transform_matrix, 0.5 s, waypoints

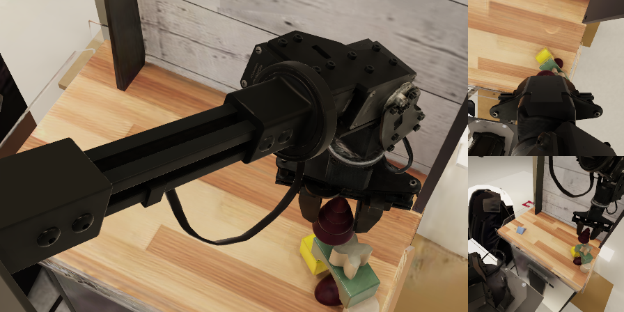R 264 -109 130, 0 -1 -100, 22 -98 1, 27. Camera 11 -144 601, 47 23 -85, 44 -90 0
matrix: 0.976 0.219 0.003 0.264 0.219 -0.976 -0.005 -0.109 0.002 0.006 -1.000 0.130; gripper: 0.027

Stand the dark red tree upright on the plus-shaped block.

matrix: 0.982 0.191 -0.004 0.257 0.191 -0.982 0.002 -0.125 -0.004 -0.003 -1.000 0.121; gripper: 0.000
